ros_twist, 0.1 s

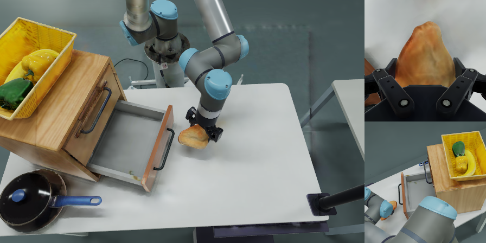R 417 379 69, 10 -7 -99, 26 96 -4, 83. Camera 787 497 887, -42 -22 -88, -45 89 -1

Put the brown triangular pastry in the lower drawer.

twist: {linear: {x: -0.010, y: -0.024, z: 0.245}, angular: {x: -0.06, y: -0.45, z: -0.44}}
gripper: {position: 0.083}
